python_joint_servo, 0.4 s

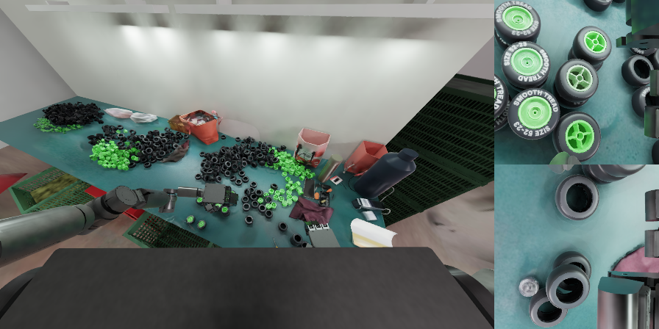R joints -150 89 -131 117 46 40 95, 220 -312 101, 1 -1 -100, -87 50 -1, 60, tips -59 -57 142, -74 -125 141, -51 -145 140, -6 -90 64. L joints -129 -84 -123 -14 -53 -80 -12, 413 123 110, 2 5 -100, 43 -90 -3, 59, tips -57 77 132, -67 141 127, -47 171 130, -11 105 32. Torso joints 114. Base. Camera 59 -1 847, 66 -1 -75, 0 -100 0
right.servo_j([-2.610, 1.547, -2.288, 2.037, 0.810, 0.702, 1.657])
right.gripper.move(0.060)
right.move_thumb(-0.059, -0.057, 0.142)
right.move_index(-0.074, -0.125, 0.141)
right.move_middle(-0.051, -0.145, 0.140)
right.move_ring(-0.006, -0.090, 0.064)
left.servo_j([-2.255, -1.458, -2.152, -0.245, -0.919, -1.400, -0.205])
left.gripper.move(0.059)
left.move_thumb(-0.057, 0.077, 0.132)
left.move_index(-0.067, 0.141, 0.127)
left.move_middle(-0.047, 0.171, 0.130)
left.move_ring(-0.011, 0.105, 0.032)
torso.move(0.114)
base.move(0.000, 0.000, 0.000)

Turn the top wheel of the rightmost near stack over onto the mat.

right.servo_j([-2.603, 1.554, -2.289, 2.020, 0.810, 0.723, 1.661])
right.gripper.move(0.059)
right.move_thumb(-0.059, -0.058, 0.142)
right.move_index(-0.074, -0.124, 0.141)
left.servo_j([-2.243, -1.466, -2.155, -0.219, -0.918, -1.407, -0.213])
left.move_thumb(-0.057, 0.078, 0.132)
